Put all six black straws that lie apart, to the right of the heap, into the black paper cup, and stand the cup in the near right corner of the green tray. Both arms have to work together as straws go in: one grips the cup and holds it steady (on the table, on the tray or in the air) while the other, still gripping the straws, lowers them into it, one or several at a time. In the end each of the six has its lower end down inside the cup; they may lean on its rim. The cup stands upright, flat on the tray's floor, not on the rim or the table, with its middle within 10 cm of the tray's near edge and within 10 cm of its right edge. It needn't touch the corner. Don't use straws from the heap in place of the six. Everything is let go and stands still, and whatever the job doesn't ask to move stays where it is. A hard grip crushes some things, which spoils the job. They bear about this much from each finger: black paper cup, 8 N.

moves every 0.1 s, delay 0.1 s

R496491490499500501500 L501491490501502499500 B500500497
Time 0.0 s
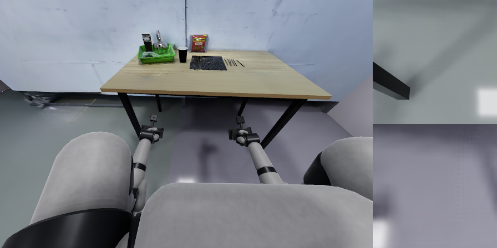C546 R592655382514565575598481498089e580603264 L449654385487566574598521498089e459601267

R491484478498500501500 L498482480501504499500
R486475467496501502500 L498476468501508498500
R485475457494501502500 L495475458500509498500
R483471455495501503500e491511467 L497471456501509498500
R483470455495501503500e487510471 L500469458501510497500
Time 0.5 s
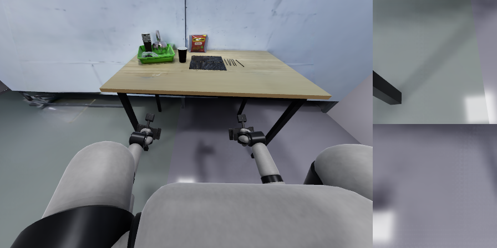C546 R586642370512568572599484498089e580605255 L450640374500563578598517487089e451603253

R489470462495501502500 L501471466500509498500
R492469471495501502500 L500473473500508499500
R495472480496501501500 L502475482501507498500
R494473486498501502500 L500477486501506499500
R495474489497501502500 L502477489500505498500
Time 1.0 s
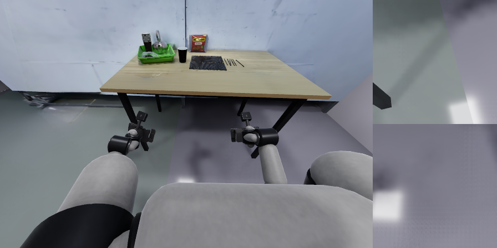C546 R580625354511574566599487499089e577607249 L451623360516560578595512472089e443600239

R496471491498501502500 L501475492500505499500
R497469495499501502500 L502473495501506499500e487491498
R500472497500499501500 L501474495501505499500e487481496
R500483496498500500500 L500486497
R498479494496500501500 L501482496500503499500
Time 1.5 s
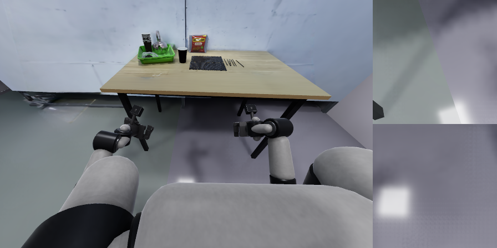C546 R579615353509575565599490498089e578606253 L451614357523559578593510465089e439597237

R498475494498500501500 L500473497501504499500
R498480494496500501500 L498479498501503500500
R498477493495501501500 L498478498500503499500e493462495
R498474493498500501500 L499475495499504498500e491461494
R497480494496501501500 L500479497500503500500
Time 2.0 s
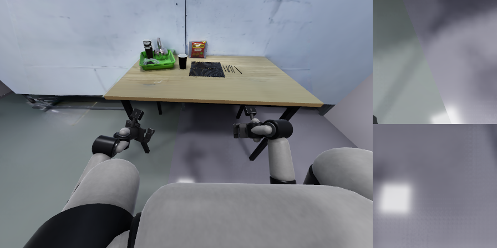C546 R579617351509577564600490498089e578607252 L453617356531557576591507458089e437596234

R497477494495501501500 L498478499501502500500
R499474494498500502500 L500475496500504499500
R499481494495501501500 L499479497501503500500
R498479495496500501500 L497477498501503500500
R499485495495501500500 L497486497e495464497
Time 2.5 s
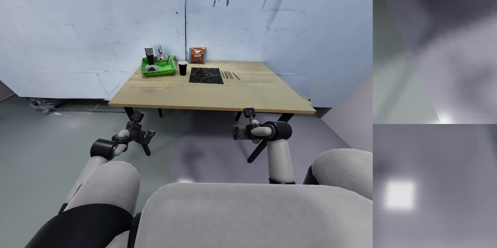C546 R578619350507578562600493498089e577607251 L454619355537554575588506453089e436594232

R499480495495501500500 L500480497500503500500e493463497
R499475496498500501500 L501474496500503499500
R500479496496501501500 L500479497
R498478496495501501500 L499478497501503500500
R498475498498500501500 L500474494501504499500
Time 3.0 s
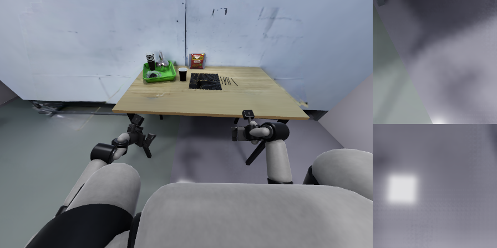C546 R578622350507580560600494497089e577607251 L455623354542553574586504448089e434593231

R498479498496501501500 L500480496500503500500
R497478498495501501500 L498479497500503500500e495464498
R497474500498500501500 L500473495501504499500
R498478500496500500500 L501478496501503500500
R497477500495501501500 L500479495500503500500
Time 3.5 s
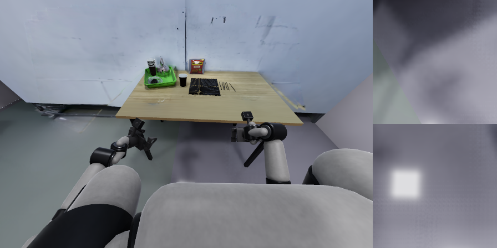C546 R577625350506582558600495497089e576607252 L456626352548551572582503443089e433591229

R498474501498500501500 L501475493500504499500
R498479500496501500500 L501479496501503499500
R498478501495501500500 L499479496501502500500
R498474502498500501500 L501475493500504499500
R500478501497501500500 L501479495501503500500
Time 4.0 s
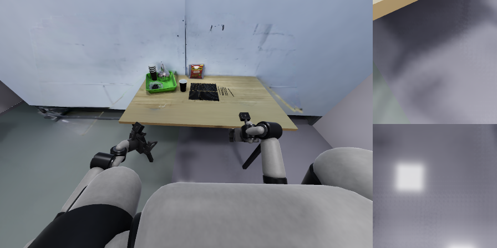C546 R576628352504584555600497497089e575607254 L457630350554549569578501438089e433591228

R498478502495501501500 L500478496501503500500
R498475503497500501500 L501475493500504499500e496465498
R498478501497501500500 L501479496501503500500
R498476501496501500500 L500479495500503500500
R498474502498500501500 L502474493500504499500
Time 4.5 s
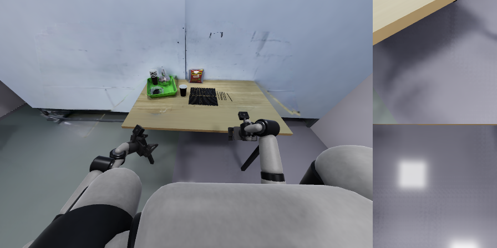C546 R575630354503585553600499496089e574607257 L459633347559546566574501433089e433590227

R499480501496500500500 L501478496501503500500
R498477502496501501500 L500478496501503500500
R497474502496501501500 L501475493500504499500
R497469504499500501500 L503468494502505499500
R498479501496500500500 L500480496
